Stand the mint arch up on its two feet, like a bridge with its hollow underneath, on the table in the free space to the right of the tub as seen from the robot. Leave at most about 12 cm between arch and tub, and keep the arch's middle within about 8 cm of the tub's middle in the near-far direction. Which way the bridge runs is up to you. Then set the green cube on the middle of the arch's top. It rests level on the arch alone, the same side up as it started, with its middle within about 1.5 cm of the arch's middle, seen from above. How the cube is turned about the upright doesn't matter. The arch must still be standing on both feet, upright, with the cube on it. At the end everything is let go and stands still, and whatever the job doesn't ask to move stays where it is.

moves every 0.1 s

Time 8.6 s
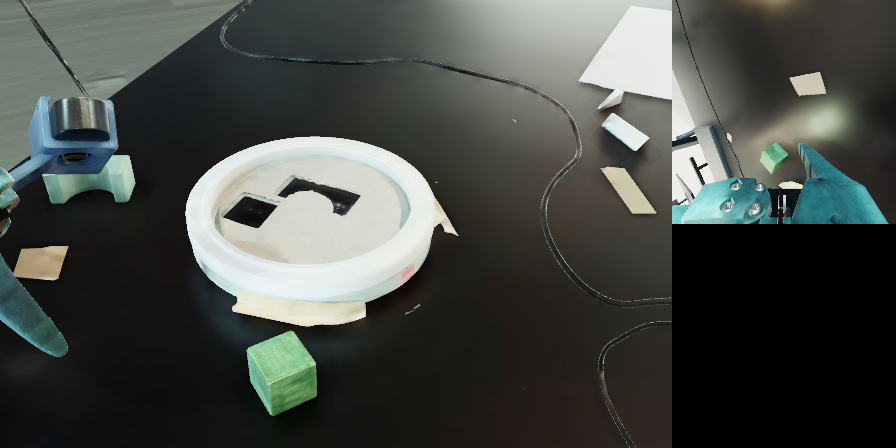C538 R467565307562571467445569547116

R505500512505495503500
R510502524511490507500
R513501538514484512492
R512502547515481516492
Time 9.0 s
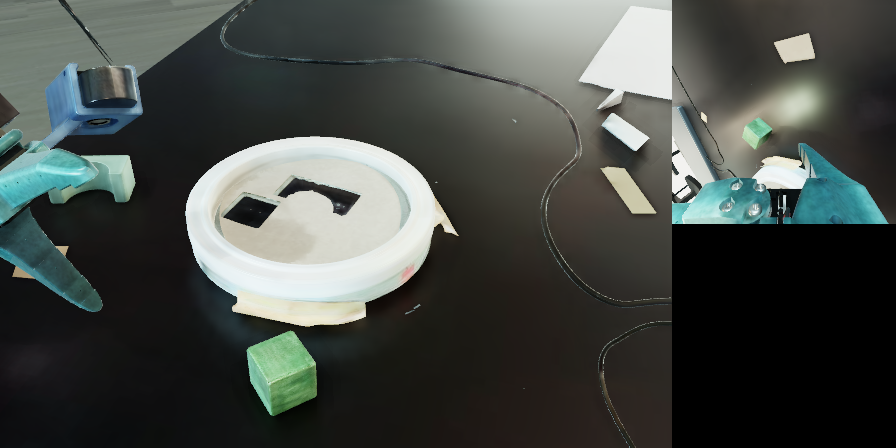C538 R471565318556582487431554548112

R506502553513480519489
R500503556509480522493
R491502557505480523491
R484502555500480523494
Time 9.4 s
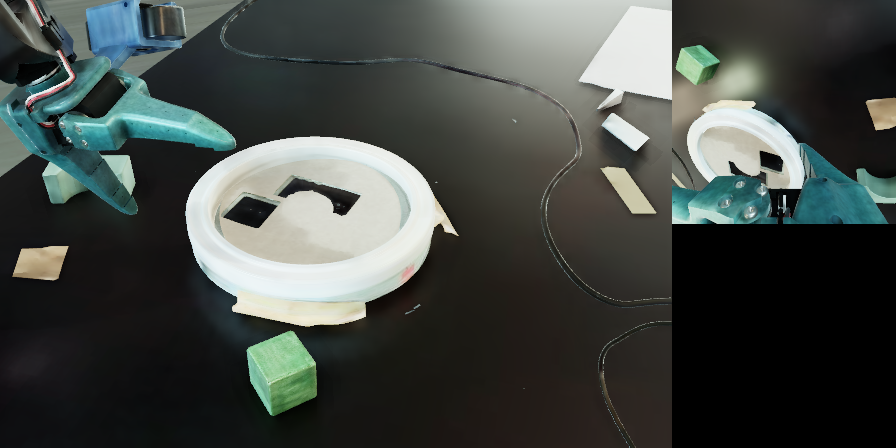C538 R470565339530595509409526533101

R477502552495481522491
R471503549490481520493
R465504542487482517490
R462504537485483513494
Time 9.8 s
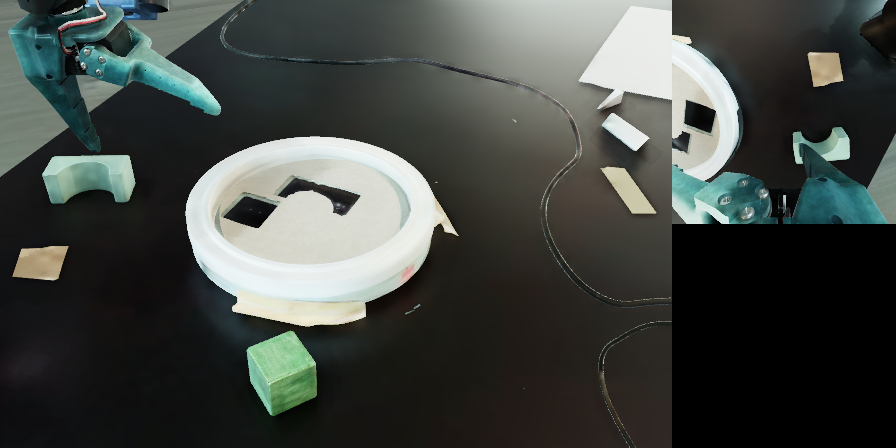C538 R458566358503600500401503510090

R463505528485485509493
R466506521485486506495
R475511513489490503495
R483516508493493501500
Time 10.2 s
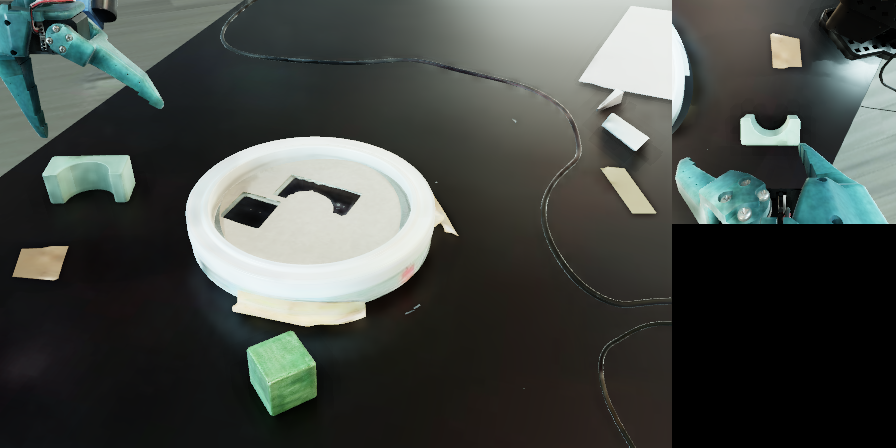C538 R447568365497598483400496494084

R491511503496497500500
R496505501
R499503500
R499502500
R499502500
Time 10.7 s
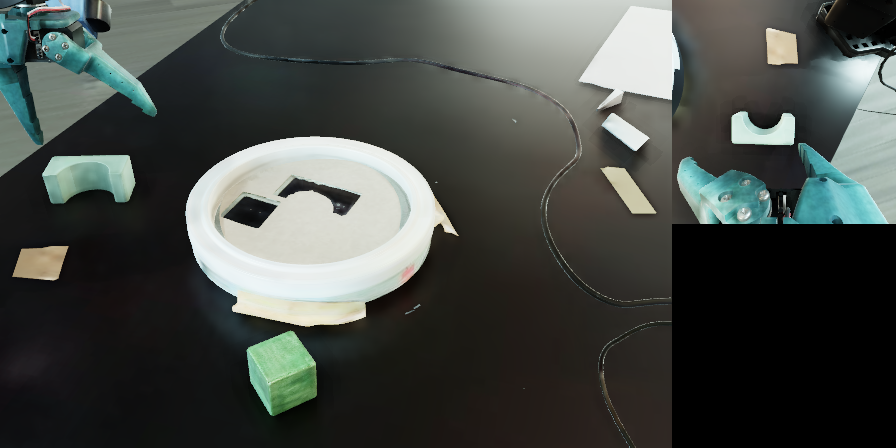C538 R445570365497598481400495493083

R499503500
hold
hold
hold
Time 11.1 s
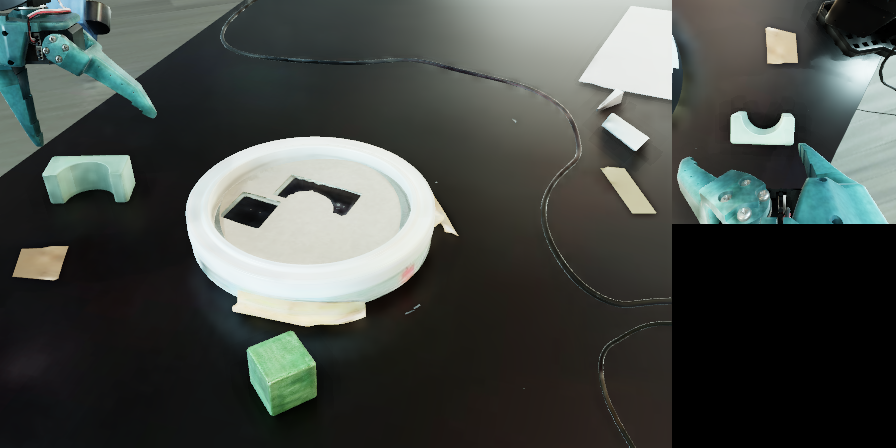C538 R445570366497598481400495493083

hold
R498503499496500501500
R496507498491499502500
R496511497491499502500
R496513495493500501500
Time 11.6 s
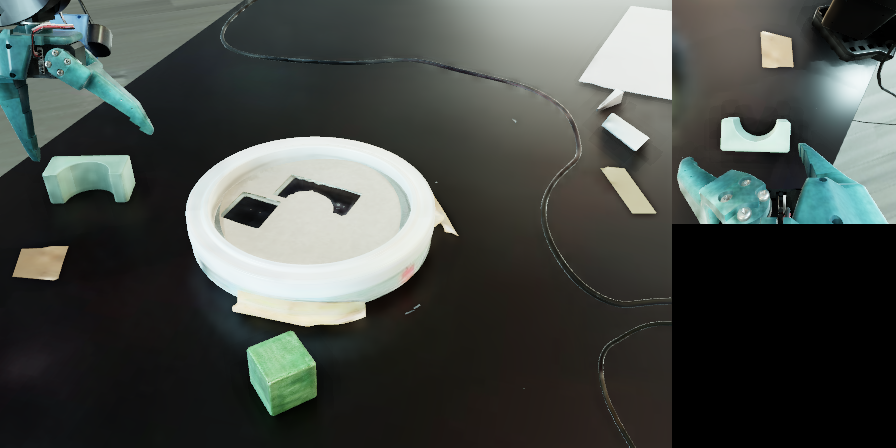C538 R444573365495596472401493493083

R499512495496502500500
R501511496
R504509495499503500500
R506507495499505500500
